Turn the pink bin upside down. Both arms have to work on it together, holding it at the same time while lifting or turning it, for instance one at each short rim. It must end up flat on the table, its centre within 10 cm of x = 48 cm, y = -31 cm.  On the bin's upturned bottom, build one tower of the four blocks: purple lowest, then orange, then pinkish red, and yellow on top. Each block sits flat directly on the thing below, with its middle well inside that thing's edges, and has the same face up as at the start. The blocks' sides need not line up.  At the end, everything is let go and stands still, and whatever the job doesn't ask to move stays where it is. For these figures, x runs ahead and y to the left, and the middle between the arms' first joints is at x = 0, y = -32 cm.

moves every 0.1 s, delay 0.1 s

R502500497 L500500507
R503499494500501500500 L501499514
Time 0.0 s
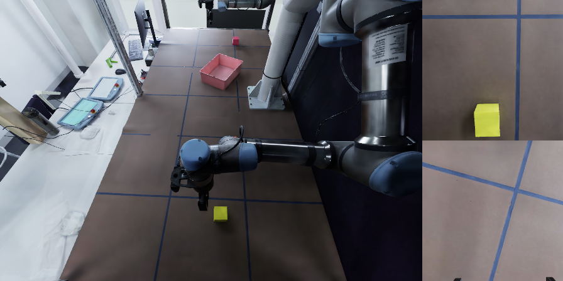C555 R496676710501600503477498597087 L493672304507600497506502600087

R506498490500502499495 L502499533500502499494
R507498486500503499495 L503498550500503499494
R511497480500505499495 L505497571500505499492
R514496475500506499490 L506496587500505499490
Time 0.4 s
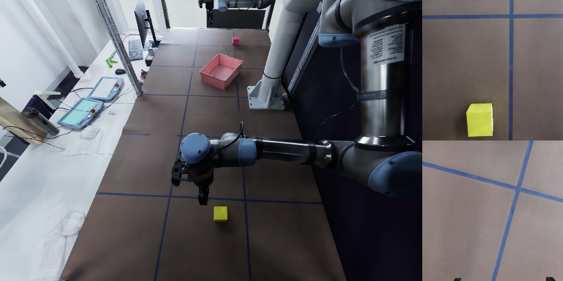C555 R497676708501600503479498598085 L494672312508600497507502600082

R517495469499507498492 L507495599500506498495
R519494465499508498495 L508495606500506498495
R522494459499509498495 L508495609500507498494
R525493455499510498500 L508495611500507498500
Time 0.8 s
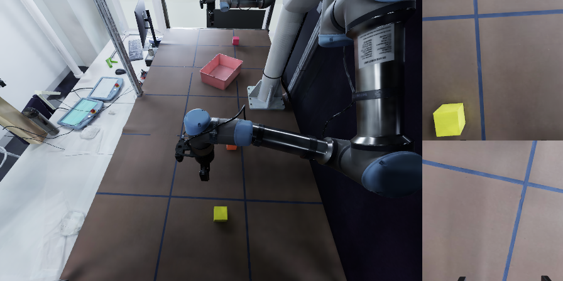C555 R502674700503600502485498599077 L495671336509600497512502599077

R526493452499510497494 L508495611500507498494
R528492450499511497495 L508495612500507498495
R528492449499511497494 L508495612500506499494
R528492449499511497490 L508494612500506499495
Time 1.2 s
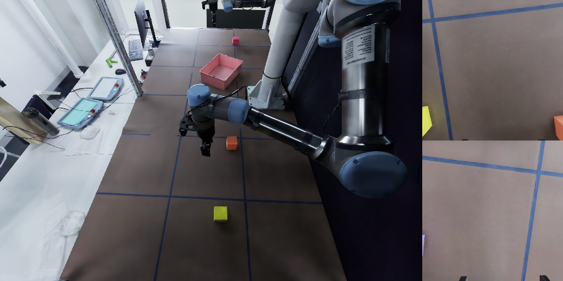C555 R508673689505600501494499600074 L497670362511599496518502598072

R529492449499511497492 L508494612500506499494
R529492449499512497495 L509494612500507498495
R529492449499512497494 L509494612500507498494
R529492449499512497500 L509495612500507498495
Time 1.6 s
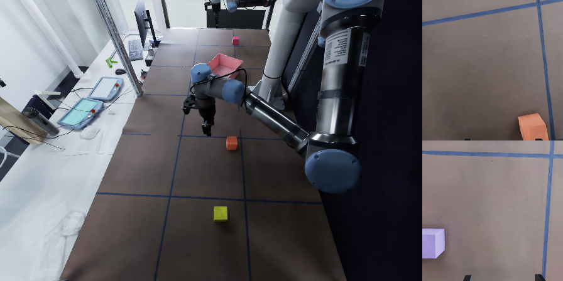C555 R514671676508600500504500600067 L499668389512599495523502597066

R529492449499512497494 L509495612500507498494
R529492448499511497495 L509495611499507498495
R529492448499511497489 L509494611499507498494
R529492448499511497489 L509494612500507499495
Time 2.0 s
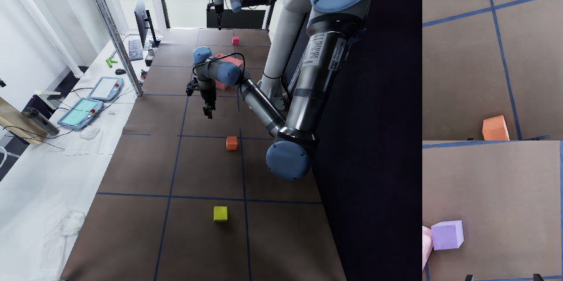C555 R521669664510599498513501599063 L500667416513599494529502596061

R529492449499511497493 L509495611500506498494
R529492449499512497495 L509495612500506498495
R529491449499512497492 L508495612500506498494
R528491448499512497495 L508494612500506498495
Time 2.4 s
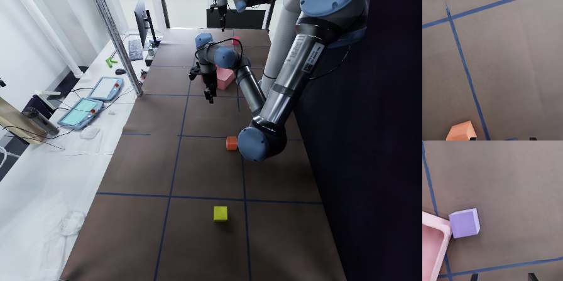C555 R528667652512599496523501597055 L502666443514599493534502594055

R528491448500511497495 L508494612500507498494
R528492449500511497494 L509494612500507498495
R529492449500511498492 L509494612499507499494
R529492449499511498495 L509494612499507499495
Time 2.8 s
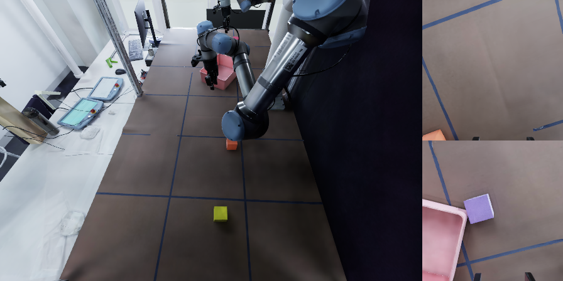C555 R535665639514599495532500595050 L504665470515598492539501592050

R529492449499511498494 L509494612499506499494
R528492449499511497494 L509494612500506498495
R527492452499511497494 L508494612500506498494
R525492454499510497500 L508494612500507498495
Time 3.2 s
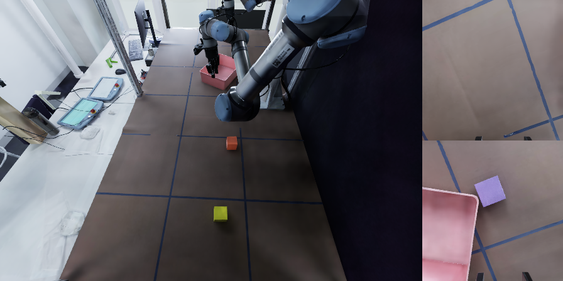C555 R542664627516598493541500591044 L506664496516598491544501590045

R523493457499510498500 L508494612500507498495
R522493460499509498500 L508493612500507498500
R519494466499507499500 L508494604500506498500
R515495471499506499500 L508494597500506499500
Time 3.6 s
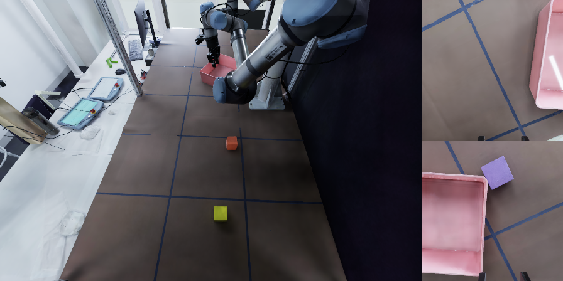C555 R547662617517598491548500588041 L508663523517598489548501587040

R512496477499505499500 L507495578500505499500
R510496481500504499500 L505496561500504499500
R507497487 L504497540
R504498491 L503498525
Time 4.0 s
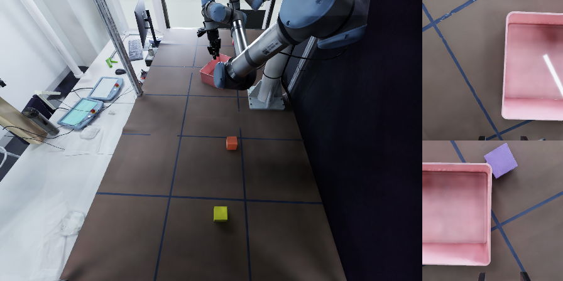C555 R550661612518598490552500586041 L509662541518598488552501586040

R502499495 L502498514
R501499497 L501498508
R501499498 L501499504
L501499503
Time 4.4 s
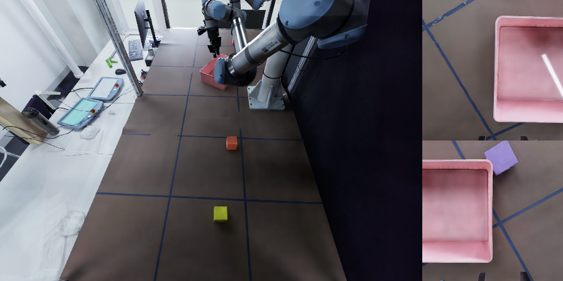C555 R550661611518598490552499585041 L509662543518598488552501585040

L501499502
hold
hold
hold
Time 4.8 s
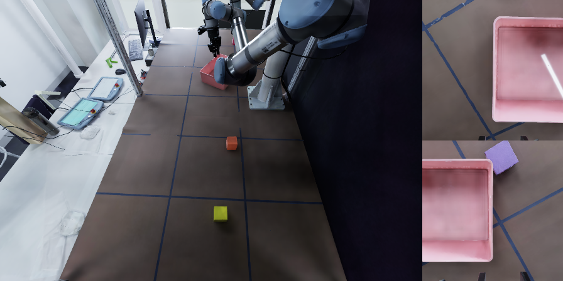C555 R551661611518598490552500585041 L510662544518598489552500585040

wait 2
R496506502 L496506501
R492513504499500500500 L492512503
R482528507498500499500 L483528507500500499500
R474542511497500499500 L474541511500500498500
R467553514497500498500 L467552515500500497500
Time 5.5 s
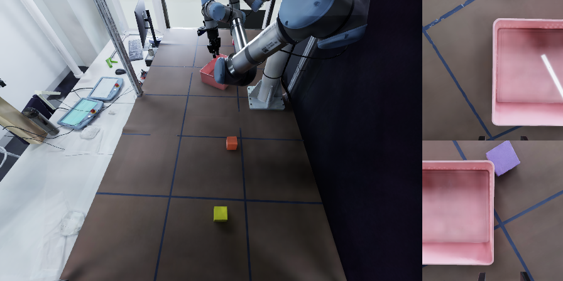C555 R548665612518598489552500585041 L508666545519598488553500585040

R463560516496500498500 L461559517500500496500
R460564517496500498500 L459563518500500496500
R459566518496501498500 L458565518500500496500
R460566518497501498500 L460565517500500496500
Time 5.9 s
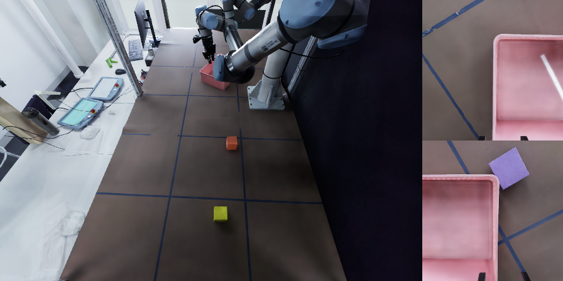C555 R539680615520597486552502585041 L499680550522597488553498585040

R462566517497501498500 L461564516499500496500
R470561514498500498500 L470559512499500497500
R478557510 L478555508
R487551506 L486549504
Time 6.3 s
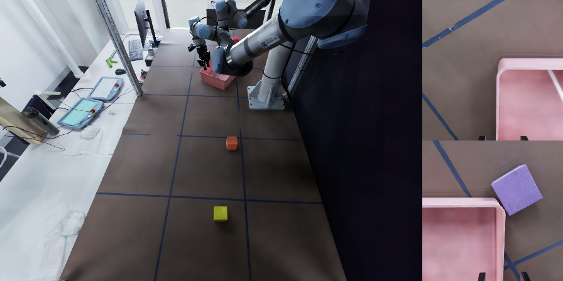C555 R531695619521596483553503585041 L491696554524596488553497585040

R494548503 L493546501
R498539501 L498538500
R500532501 L500531500
R500521501499500500477 L500520500
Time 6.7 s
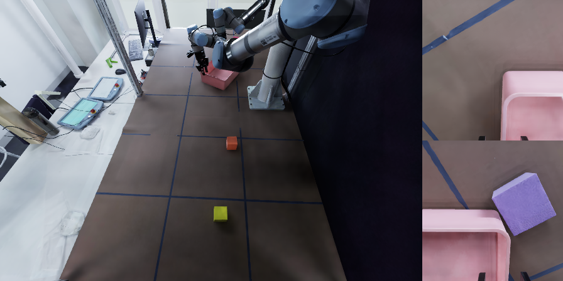C555 R529705619522596483553503585041 L489706554525596488553497585040

R500512501499501500477 L500512500
R500505501500501500460 L500506500
R500500500500500500460 L500503500
R500499501500500500469
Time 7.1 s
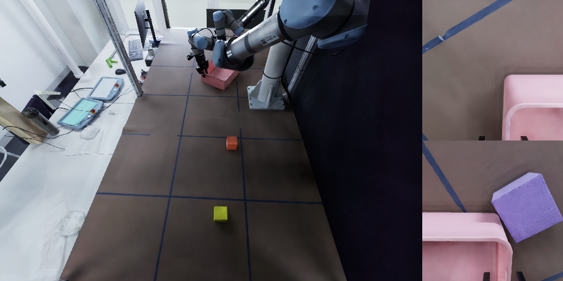C555 R529708619521596482553504585018 L489709554525596488553497585040

R500499501500500500482
R500499500500500500491
R500499501500500500495
R500500501500500500495
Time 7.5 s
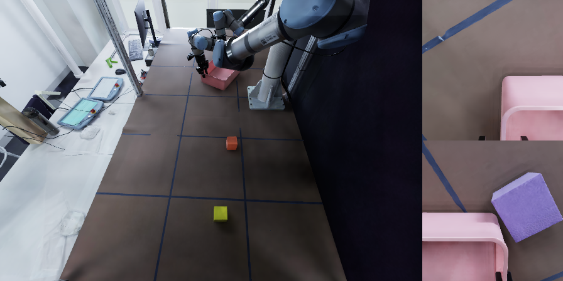C555 R529708619521596482553504585005 L489709554525596488553497585040

R500499501500500500495 L500498499500500500478
L500498499500500500478
R500498501 L500497499500500500460
R500498501 L499498498500500500460
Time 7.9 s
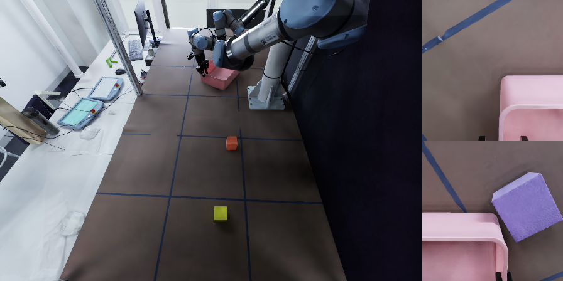C555 R529708619521596482553504585005 L489708555525596488553497585026

R500498501 L499498497500500499474
R500498500 L499497497500500499483
R500495499 L500494499501500499494
R500492499 L499491499500500500494
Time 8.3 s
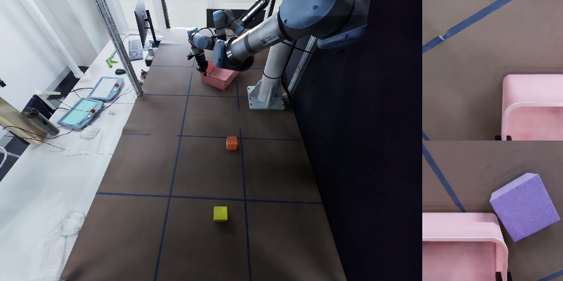C555 R529707620521596483553504585005 L489708554525596488553497585006

R495485497501500501495 L496484497501500501494
R490478495502499503495 L492478494502499503494
R477473489504497507495 L482472486504498507494
R464469483506496511494 L473469478507496511494
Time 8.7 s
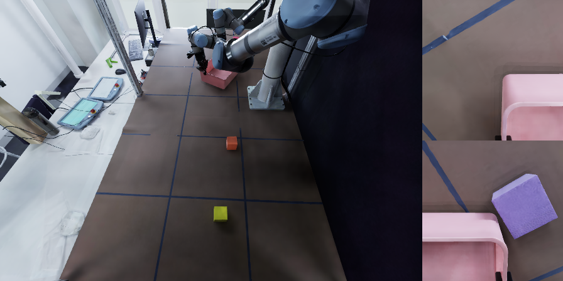C555 R528703619520597484553503585006 L488703553524596489553497585006

R453468478508494515494 L465468471509494515494
R445468474509493517494 L460468466510493517494
R441468471510493519494 L457468462510493519494
R438469469510493520494 L455469460511493520494
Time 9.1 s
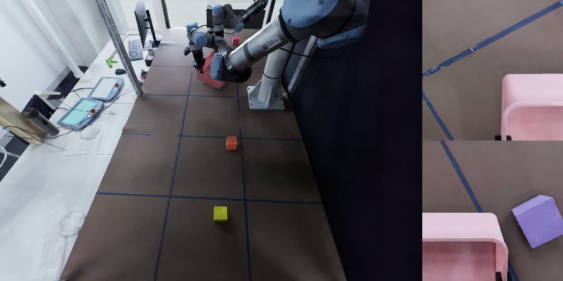C555 R516696614509599491548504588006 L480696547512599496549497587006

R438470468510493520494 L455470460511493520494
R438471467510493521494 L455471459510493521494
R439472466510492521494 L456473459510492521494
R439474466510492521494 L456474459510492521494
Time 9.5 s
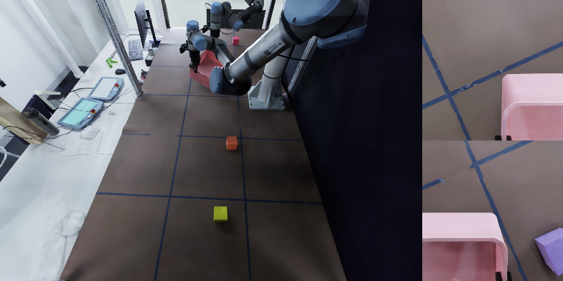C555 R501689607492600500542504591006 L469689537495600505544497590006

R439475465509492521494 L457475459510492521494
R440477465509492521494 L457476459509492521494
R440479464508492521494 L458478459509492521494
R441481464508492521494 L458479459508493522494
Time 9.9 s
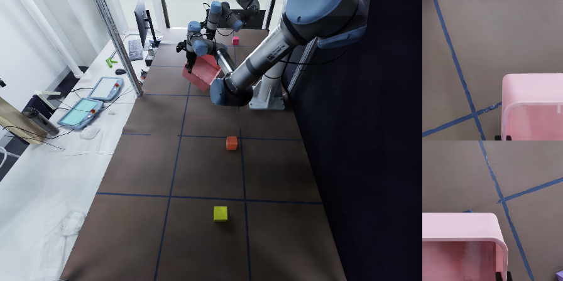C555 R487683599474596507535503593006 L459683527477597512539498592006

R442483464508493522494 L459481459508493522494
R443484463508493522494 L460482459508493522494
R443486463507493522494 L460484459508493522494
R444487463507492522494 L461486459507492522494
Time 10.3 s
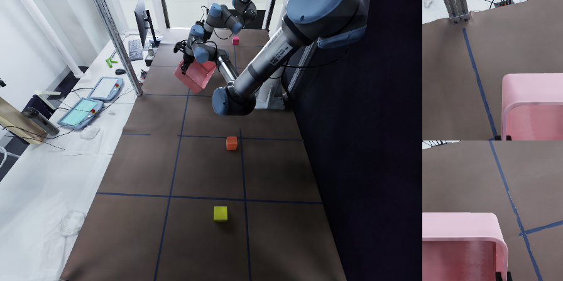C555 R472678591457590511529502596006 L449679517459590516534498594006

R444489463506492522494 L462488459507492522494
R445491463506492522494 L463489459507492523494
R446493462505492522494 L463491460506492523494
R446495463505492522494 L464493460506493523494
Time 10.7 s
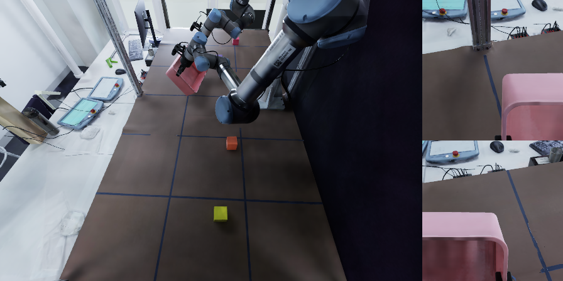C555 R459676583440579512522502597006 L440676508442580518528499596006

R447498463505493523494 L466496460505493523494
R448499463505493523495 L466498461505493523494
R448501463504493523495 L467500461505493523494
R449502463504493523494 L468503461504492522494
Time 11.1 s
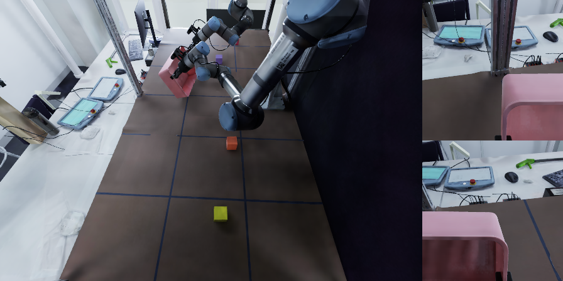C555 R446675574426566511516501599006 L431675498427566517522499597006

R449504463503492523494 L469505462504492522494
R450506463503492523494 L469506462504492523494
R451508463503492523494 L470508463503493523494
R453509463502493523494 L471510463503493523494
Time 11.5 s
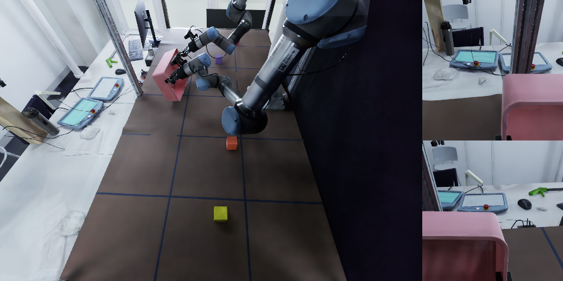C555 R433676566414550508509501600006 L423676489415551514516500599006

R466508467502494525494 L482509467503494525494
R479507470502494527494 L493508471502494527494
R505509477502496528494 L514510478502496529494
R527512483502497530494 L532513484502497530494
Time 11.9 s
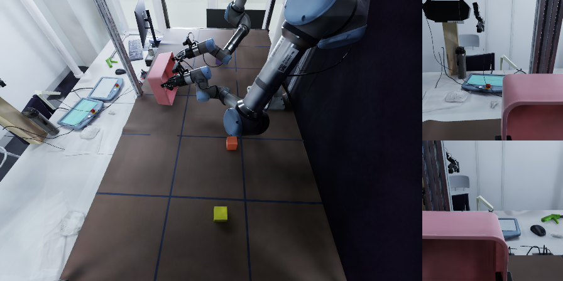C555 R424678559405530504504500600006 L419678482405531510511501599006

R546514488501498525495 L549515489502498525494
R559515490500499519495 L560515492502499519494
R566514493500500512495 L565514494502500512494
R569514493500500507495 L568513495501500507494
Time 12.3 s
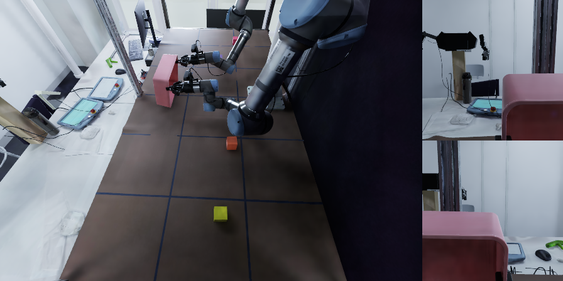C555 R435681556401511503503499600005 L431681479401511509509501600006

R568513494500500503495 L567512496500500503494
R566511495 L565510496
R563511495500500499495 L562511497
R561512495 L560511497499500498494
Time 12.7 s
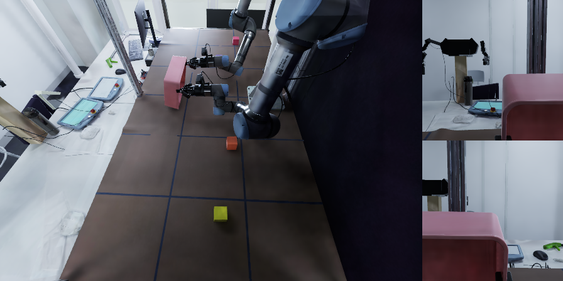C555 R451684555400508503503499600005 L447684478401508509509502600006

R558513495500500497495 L557513497499500497494
R500500500500500500494 L500500500500500500494
R500500500 L500500500
R491498500 L490498500
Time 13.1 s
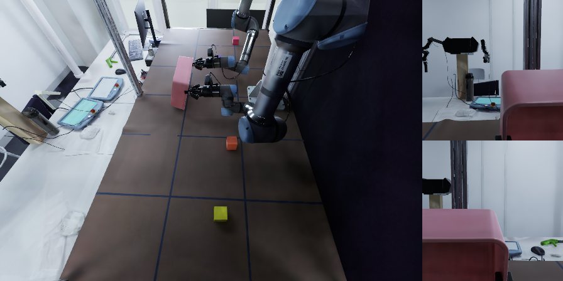C555 R458685555400509503503499600006 L455685477401509509509502600006

R492498500 L493498500
R496499500 L497498500
R498499500
hold
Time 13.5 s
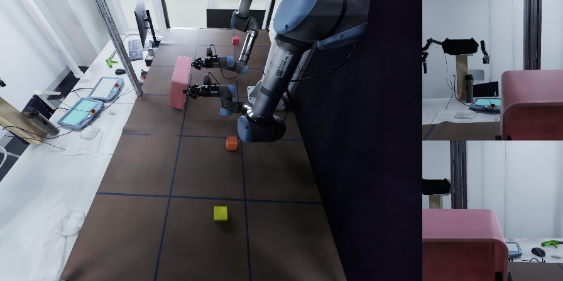C555 R456684555400508503503499600006 L454685478401509509509502600006

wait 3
R505501499 L504501499
R510501499500500501494 L508501499501500501494
R519502498499500503494 L517501499501500503494
R528502498499500504494 L525502499502500505494
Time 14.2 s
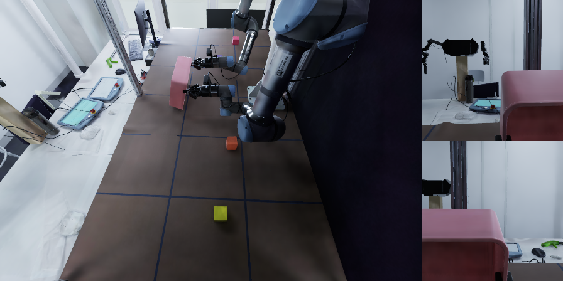C555 R457684555400507503503499600006 L454685477401508509509501600006

R534504498499500504494 L531503498501500504494
R538505498500500504494 L535504499501500503494
R540506498 L537505499
R541507498 L539507498
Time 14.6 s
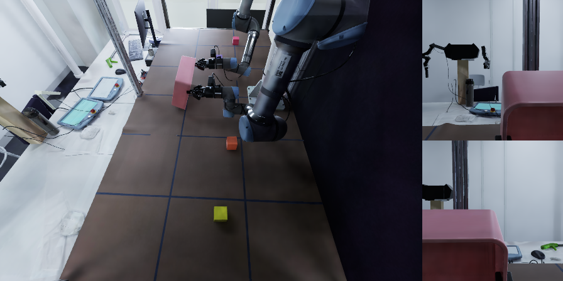C555 R465685555400504503503500600006 L462685477400504509509501600006

R541508498500499500494 L539508498500501499494
R542509497500499498494 L539509498500501498494
R542511497500499496494 L539511498500501496494
R541513498500500495494 L539512498499500494494
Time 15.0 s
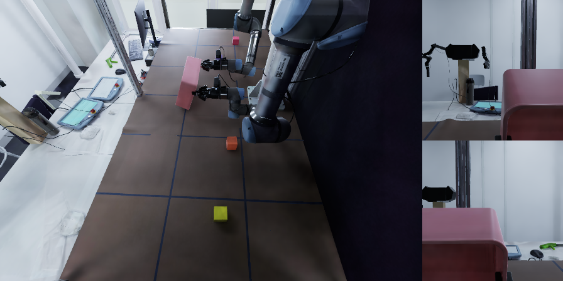C555 R474686554400504503503500600006 L470687476401504509509500600006

R541514498500500493494 L538513499499500493494
R540515498500500492494 L538514499499500492494
R540517498501500491494 L537515499498500491494
R539518498501500490494 L537517499498500491494
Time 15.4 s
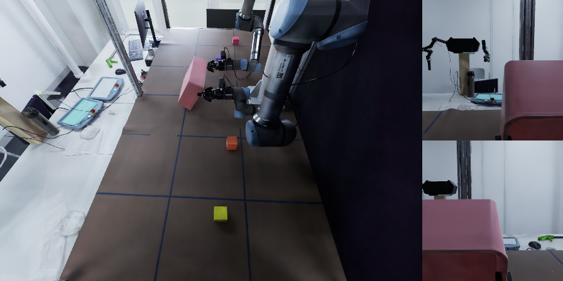C555 R483689553400509503503500600006 L479690476401510509509500600006

R534517498502500491494 L532516499497500491493
R529515498502500491494 L527514499497500492494
R521511499502500493494 L519510500497500494494
R514508499502500495494 L512507500498500496494
